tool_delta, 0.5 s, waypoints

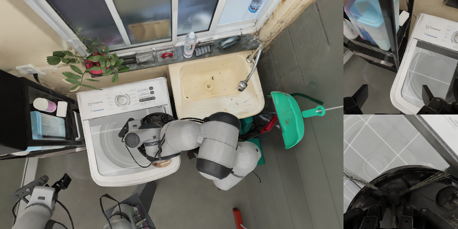R -184 1251 55, -3 99 13, 57 -9 82, 29. L -502 928 -162, -21 90 38, 87 0 49, 88. Camera 1311, 0 99 14, 100 0 0

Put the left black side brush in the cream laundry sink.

R500501475500500500471
